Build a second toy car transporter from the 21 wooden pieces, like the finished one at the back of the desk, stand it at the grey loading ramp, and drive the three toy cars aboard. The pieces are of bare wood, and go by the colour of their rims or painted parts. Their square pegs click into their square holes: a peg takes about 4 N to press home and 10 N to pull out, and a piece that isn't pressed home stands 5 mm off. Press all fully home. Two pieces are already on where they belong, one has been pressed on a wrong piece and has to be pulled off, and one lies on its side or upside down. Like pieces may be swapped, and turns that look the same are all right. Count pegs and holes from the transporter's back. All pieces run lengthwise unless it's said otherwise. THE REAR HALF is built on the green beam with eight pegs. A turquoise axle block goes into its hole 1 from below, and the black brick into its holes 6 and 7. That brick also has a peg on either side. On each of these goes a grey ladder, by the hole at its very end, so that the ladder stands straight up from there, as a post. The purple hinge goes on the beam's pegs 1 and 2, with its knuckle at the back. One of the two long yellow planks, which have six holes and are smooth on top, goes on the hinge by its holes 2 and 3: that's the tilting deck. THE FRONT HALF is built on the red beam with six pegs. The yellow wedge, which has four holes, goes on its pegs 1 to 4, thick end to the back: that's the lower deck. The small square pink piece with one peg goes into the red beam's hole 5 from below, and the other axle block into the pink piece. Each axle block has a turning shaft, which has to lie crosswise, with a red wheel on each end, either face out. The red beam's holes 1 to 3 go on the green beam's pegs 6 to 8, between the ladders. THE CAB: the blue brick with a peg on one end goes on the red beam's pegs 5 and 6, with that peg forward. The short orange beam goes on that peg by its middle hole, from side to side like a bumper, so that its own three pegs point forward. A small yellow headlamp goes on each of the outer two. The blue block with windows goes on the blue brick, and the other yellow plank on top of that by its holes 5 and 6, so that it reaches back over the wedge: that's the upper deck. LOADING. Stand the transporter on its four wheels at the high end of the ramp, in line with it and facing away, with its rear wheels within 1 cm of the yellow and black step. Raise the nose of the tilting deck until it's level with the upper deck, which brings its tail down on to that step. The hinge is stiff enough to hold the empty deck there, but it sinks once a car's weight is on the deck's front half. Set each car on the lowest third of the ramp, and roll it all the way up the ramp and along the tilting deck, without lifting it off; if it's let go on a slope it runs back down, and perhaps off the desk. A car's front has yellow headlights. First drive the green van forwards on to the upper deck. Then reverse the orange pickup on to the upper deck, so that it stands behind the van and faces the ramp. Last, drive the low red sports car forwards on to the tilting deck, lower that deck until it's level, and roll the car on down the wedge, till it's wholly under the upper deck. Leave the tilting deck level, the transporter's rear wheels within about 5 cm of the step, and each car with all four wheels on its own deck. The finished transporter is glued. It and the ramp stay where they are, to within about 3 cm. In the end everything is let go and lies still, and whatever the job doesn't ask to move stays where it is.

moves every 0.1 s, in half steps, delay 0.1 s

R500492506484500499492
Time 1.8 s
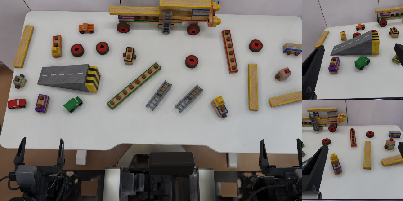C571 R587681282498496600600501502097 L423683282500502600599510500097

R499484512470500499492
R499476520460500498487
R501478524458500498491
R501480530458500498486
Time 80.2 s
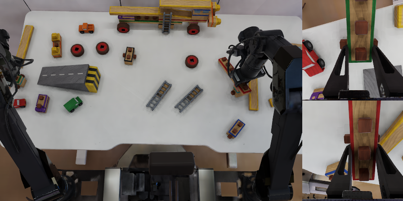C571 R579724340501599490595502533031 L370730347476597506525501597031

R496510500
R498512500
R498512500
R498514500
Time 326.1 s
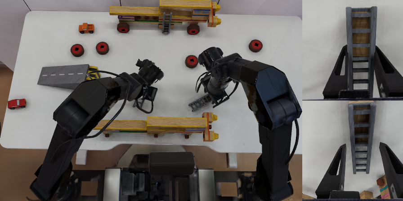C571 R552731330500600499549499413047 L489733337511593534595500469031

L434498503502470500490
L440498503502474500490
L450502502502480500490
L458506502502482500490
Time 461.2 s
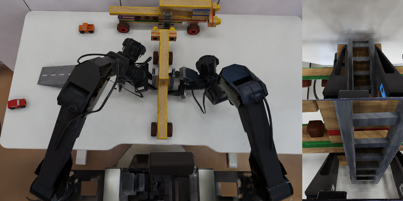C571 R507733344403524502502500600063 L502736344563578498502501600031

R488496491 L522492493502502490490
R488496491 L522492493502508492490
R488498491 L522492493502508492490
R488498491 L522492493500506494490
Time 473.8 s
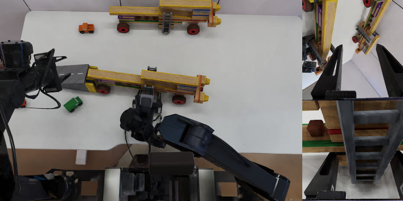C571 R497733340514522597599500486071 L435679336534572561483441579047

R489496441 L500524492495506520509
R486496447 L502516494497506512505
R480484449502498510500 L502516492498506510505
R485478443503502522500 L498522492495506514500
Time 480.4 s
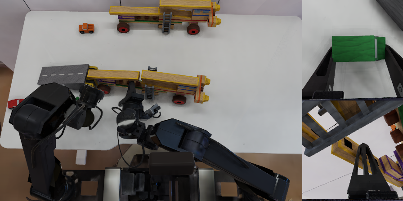C571 R480713341500504600451587496000 L425737324457579544573501568062

R492480498506500504500
R492482496506500502500
R494488496
R494492496
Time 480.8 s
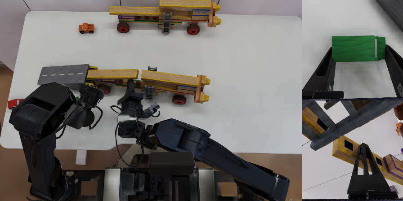C571 R480710341500501600451587500000 L425737324457579544573501568062

R494496496
R494496496
R494496494
R496494494
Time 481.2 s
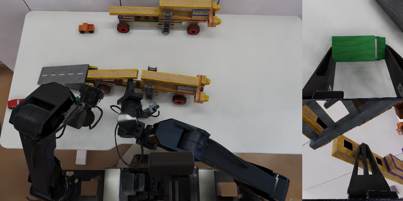C571 R480710341501500600451587500000 L425737324457579544573501568062

R496496494
hold
hold
hold
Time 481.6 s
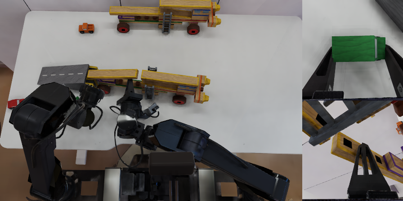C571 R479710340500500600451587500000 L425737324457579544573501568062

L500468500498502498490
L498438500496504496490
L491426516493512488490
L483434527489518479490
L469448531487520477490
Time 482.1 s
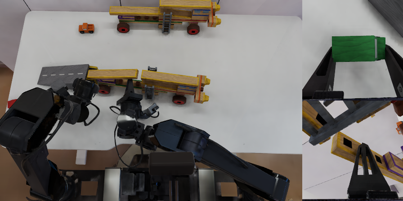C571 R479710340500500600451587500000 L424729324464584540578504562062

L463454532489520477490
L456462536493522476490
L452466538495524476490
L446474538501522476490
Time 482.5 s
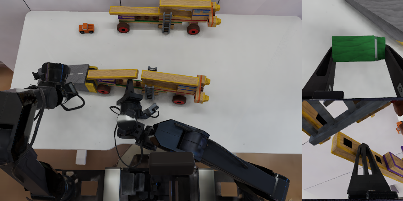C571 R479710340500500600451587500000 L419722329487593535589495546062

L444480540505522476490
L444494538507524478490
L444498540511524478490
L448504542515524481490
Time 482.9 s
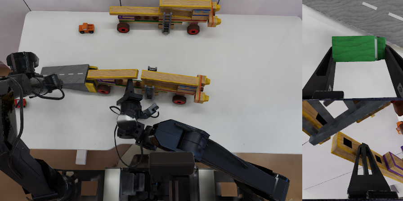C571 R479710340500500600451587500000 L410720337510592538594479526062

L450510542519522483490
L456516542523522483490
L458518542525522485490
L471512527516510493490
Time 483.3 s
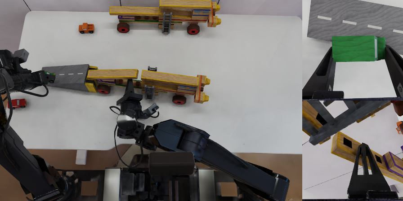C571 R479710340500500600451587500000 L402722344529584546594465505062

L481512527514506495490
L489510530518512495490
L487514531520512495490
L487514519512506495490
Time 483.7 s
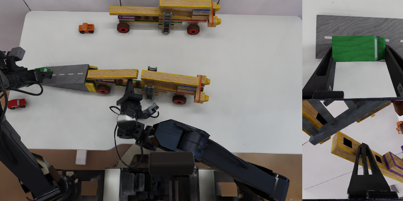C571 R479710340500500600451587500000 L399725350537577552592461493062

L491512514508504498490
L496510510506502500490
L498510508
L498512506504502498490
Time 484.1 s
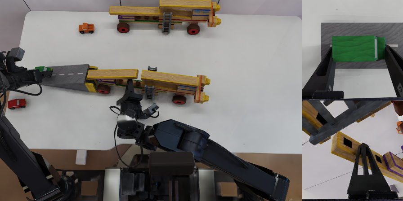C571 R479710340500500600451587500000 L398727352539574555591460489062

L500512504
L498514504504502500490
L498506504
hold
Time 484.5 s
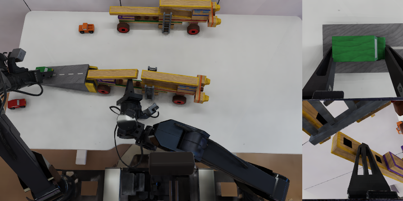C571 R479710340500500600451587500000 L398730353540573556591460488062

hold
hold
hold
hold
hold
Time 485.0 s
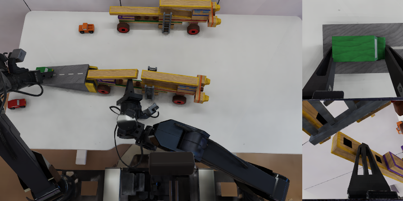C571 R479710340500500600451587500000 L398730353540573556591460488062

L494508502
L488516505502500502490
L488518505
L492516504
L512500501
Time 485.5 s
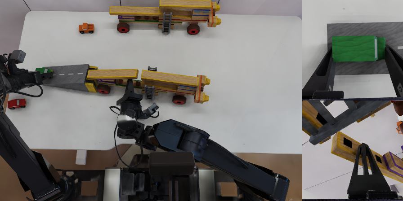C571 R479710340500500600451587500000 L396733354539573556591460487062

L534490498
L550482492
L560478493
L560478491
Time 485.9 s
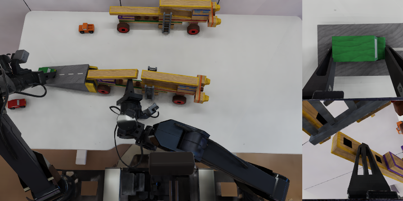C571 R479710340500500600451587500000 L401731353539572557591461488062

L560478491
L562478491
L560478491
L561478489
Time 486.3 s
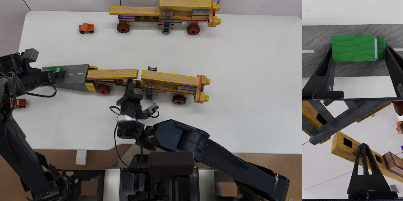C571 R479710340500500600451587500000 L411726352539572558591461488062

L559478489498502498490
L540486492
L534488494498502498490
L530490495
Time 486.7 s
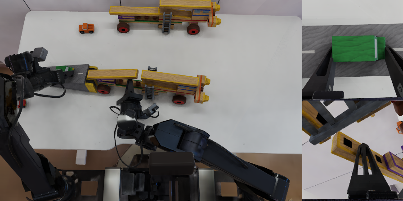C571 R479710340500500600451587500000 L420723351540572557591460488062

L534488494498502496490
L528490493
L518496495
L516496497
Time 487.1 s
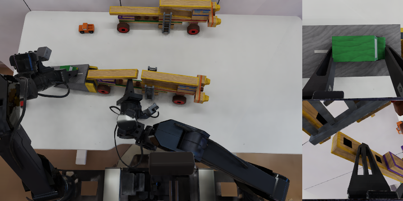C571 R479710340500500600451587500000 L424721350541571557590458488062

L516496497
L518494495498502498490
L520494495
L518494495
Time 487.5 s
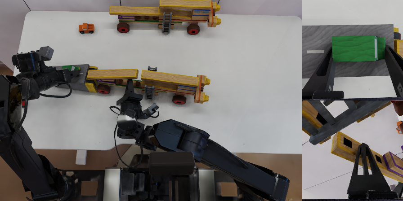C571 R479710340500500600451587500000 L426720350542571557590457488062

L514496497
L508498496
L504500498
L504500498
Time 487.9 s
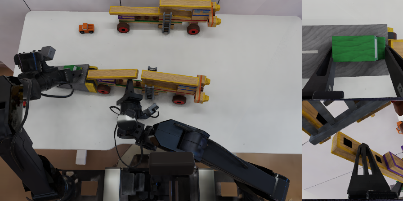C571 R479710340500500600451587500000 L428719350542571556589457487062

L504500498
L504500498
L504502498
hold
hold
